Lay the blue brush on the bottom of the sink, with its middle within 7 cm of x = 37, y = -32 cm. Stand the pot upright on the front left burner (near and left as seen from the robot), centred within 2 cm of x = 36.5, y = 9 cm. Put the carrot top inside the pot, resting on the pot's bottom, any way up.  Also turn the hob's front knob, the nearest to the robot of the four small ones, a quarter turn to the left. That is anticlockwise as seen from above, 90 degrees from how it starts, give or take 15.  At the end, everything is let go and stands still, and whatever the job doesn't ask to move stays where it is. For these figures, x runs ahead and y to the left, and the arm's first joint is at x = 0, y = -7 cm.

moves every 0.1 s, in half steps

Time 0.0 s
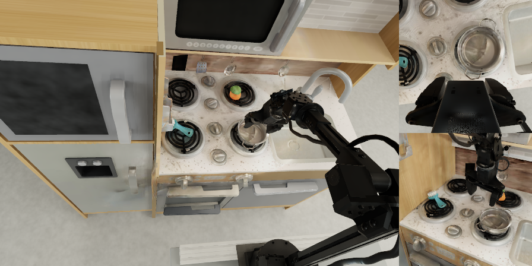C560 R559640338493597521401491508056

R486504503498490499481
R472506504498482496481
R458512507496470495490
R445516509494462494500
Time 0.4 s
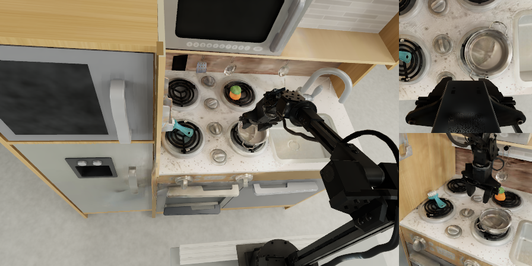C560 R554642339492598520400493495038

R440518510494462494500
R439518507494460494500
R440520506493458493500
R441520504493460493500
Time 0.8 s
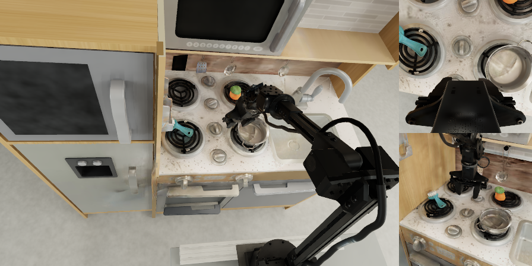C560 R544645342490598516405495470038

R440518506494460491500
R441520504494460491500
R440518506494460491500
R441520504494460491500
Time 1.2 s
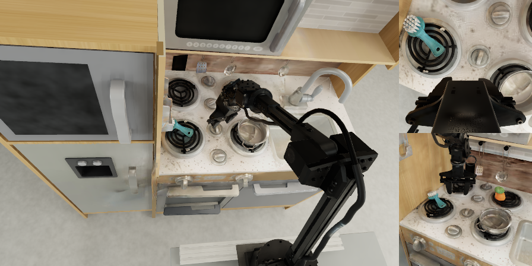C560 R534648344491599511416498446038

R440520506494460491500
R441520504494460491500
R442520502494460491500
R442520502494460491500
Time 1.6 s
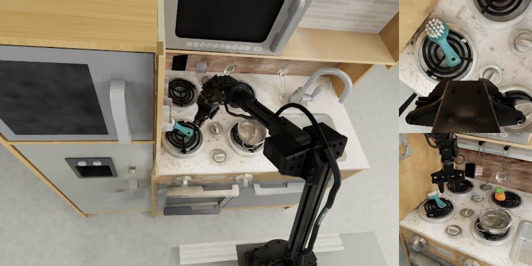C560 R524652347493600506433500426038

R447522503493464493500
R452522501494470494500
R461518499495478492500
R474512496497486493500
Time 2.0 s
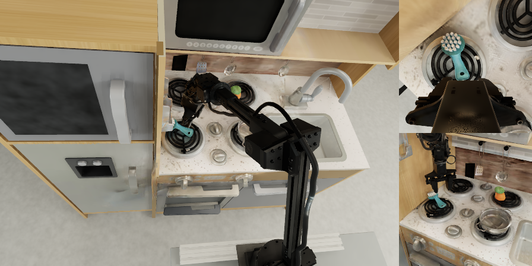C560 R516655348495600503447500415038

R479510496498484496500
R482510498496482495500
R485510498496484495500
R488512497499486495500
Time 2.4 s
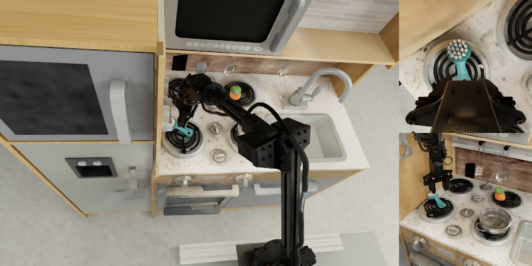C560 R513657349496600501456500410038

R488506497499490495500
R489506498498488496500
R488508497498486496500
R493508496498490496500
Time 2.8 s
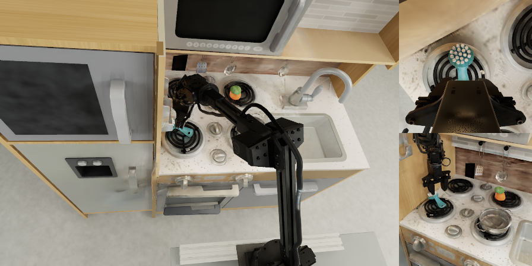C560 R511659349497600501462500407038

R494504494498494496500
R498500496
R498498496
R499498497
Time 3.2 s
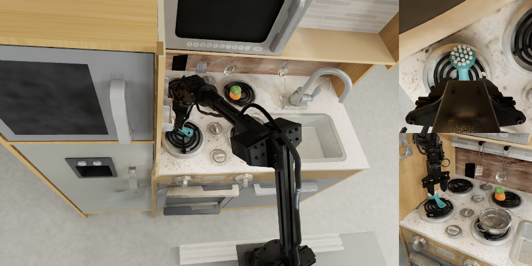C560 R511660349497600501463500407038

R499498497
hold
hold
hold
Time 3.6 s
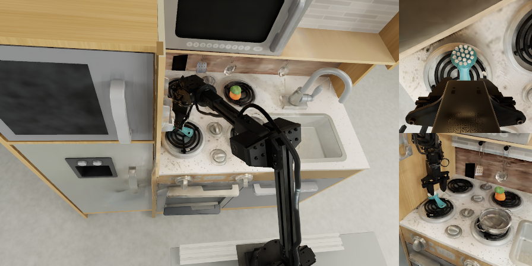C560 R511659348499600500464500407038

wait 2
R502514501
R504530498
R505542499
R507548500
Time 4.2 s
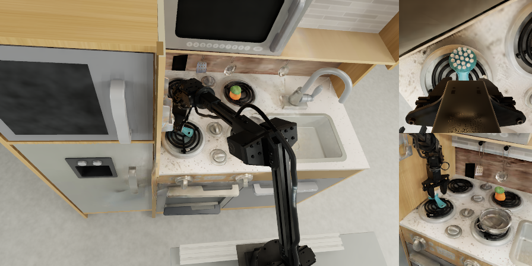C560 R510664349498600501464500407038

R510544499
R509536496
R508522498498500499462
R504510500500500500462
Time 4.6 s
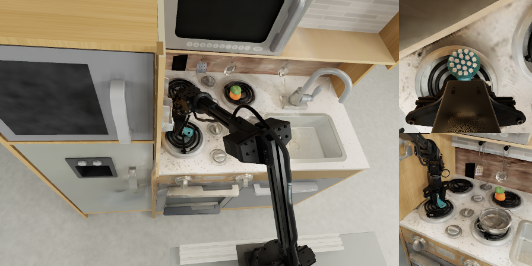C560 R511669348499600500464500407021

R503506499500500500478
R503504502500500500482
R504504500500500500482
R504504500500500500482
R506484501
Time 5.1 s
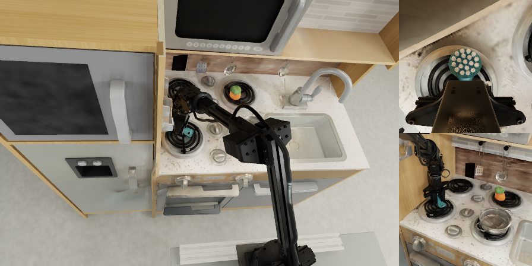C560 R511669348499600500465500406019

R511462502
R514440504
R517424506
R515434509
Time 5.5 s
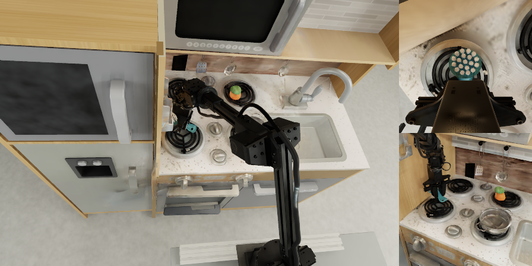C560 R513661348499600499466499406019

R512448507
R510470504
R505482503
R502486504
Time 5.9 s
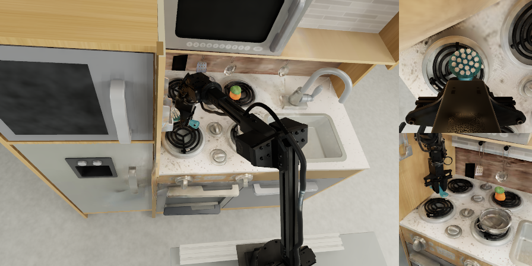C560 R514657349499600500465499406019

R503488502
R503490502
R503488502
R503492502
R500496500
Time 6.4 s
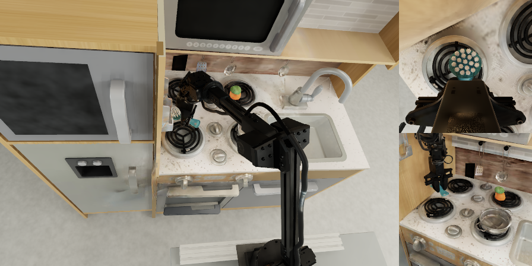C560 R514656349499600500465500406019

hold
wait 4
R528500501500504500490
R556500501500508500490
R574500505500514500490
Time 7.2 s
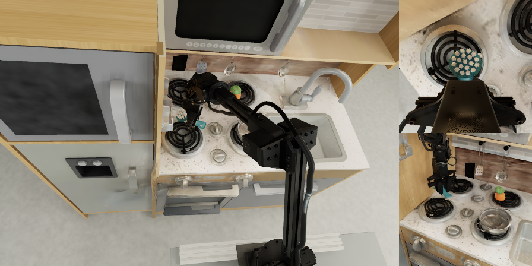C560 R520656348500600498463498407019

R583500511503518502490
R581500510502516501490
R579498509502516501490
R581498510504516500490
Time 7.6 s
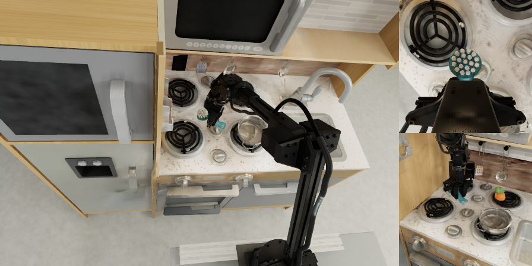C560 R534656349499600499455499411019

R577500507503516499490
R579500509502516501490
R580502507502516501490
R579502506502516501490
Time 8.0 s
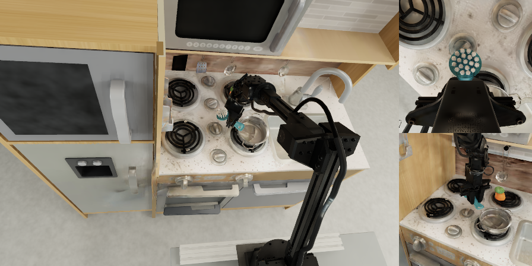C560 R549656350500600499448499415019

R581502505502516501490
R581502505502518501490
R577502505502518501490
R580500504502516501490
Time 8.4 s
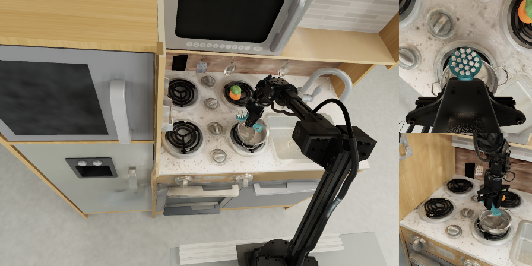C560 R563656351499600499441499419019

R581502505502516501490
R580504504502516501490
R580504504502516501490
R581506505500518500490
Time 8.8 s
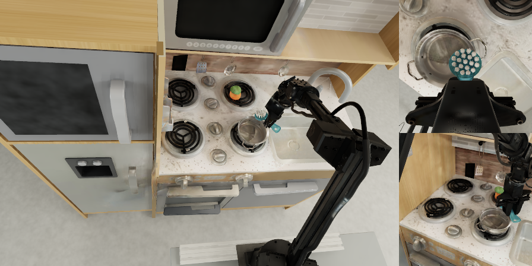C560 R577655351500600501435501424019

R579508501498518499490
R577512500497516501490
R582516501497516501490
R578516499499516502490
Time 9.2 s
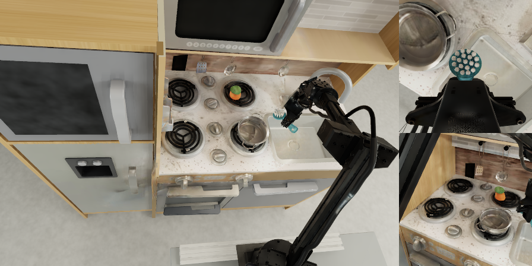C560 R591655353500600501428501430019

R577528498499516502490
R574542498497518501490
R565546497497518501490
R550560495496518502490
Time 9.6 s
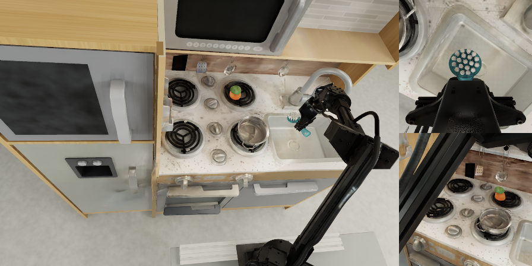C560 R604661353500600501422501437019

R540574496498518503490
R532576498499516502490
R523578497499516502490
R517578499499516502490
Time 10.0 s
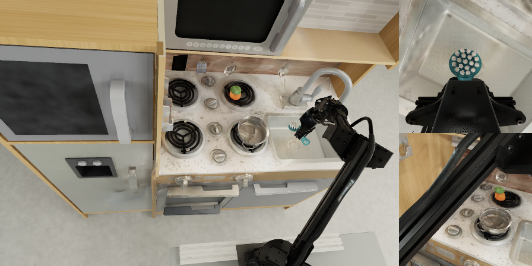C560 R609674353499600500417500444019

R513570498499514502490
R505548499499510502490
R503540499
R503538502
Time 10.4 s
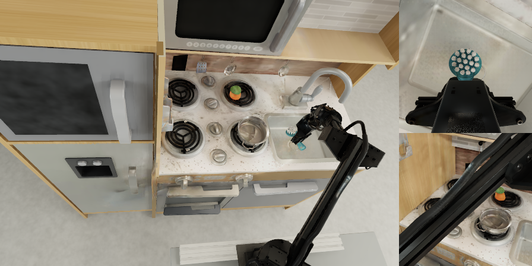C560 R610682352499600499415499447019

R503536502
R502534501500506500490
R502528501
R502524501
